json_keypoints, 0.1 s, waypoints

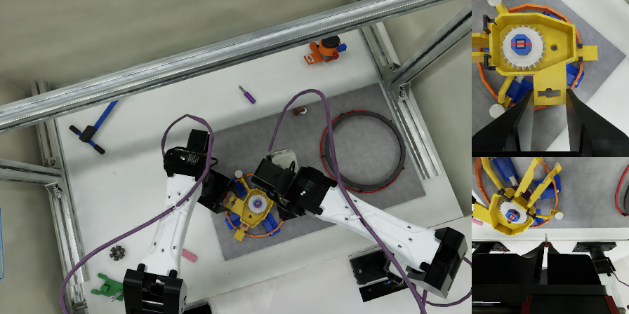R 212 -62 137, 0 1 -100, -2 -100 -1, 9. L 283 73 104, -25 -22 -94, -67 74 0, 37. Camera 233 70 956, 18 -5 -98, -28 -96 0
{"right": {"points": [212.4, -63.0, 256.6, 212.3, -47.3, 136.8, 211.8, -75.8, 136.5]}, "left": {"points": [312.4, 100.3, 217.5, 263.4, 94.8, 104.4, 301.7, 52.1, 104.4]}}

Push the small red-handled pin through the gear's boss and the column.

{"right": {"points": [213.5, -42.9, 261.6, 215.5, -32.6, 141.6, 210.8, -52.1, 141.5]}, "left": {"points": [311.6, 101.0, 217.3, 275.1, 81.4, 104.2, 288.5, 66.6, 104.2]}}
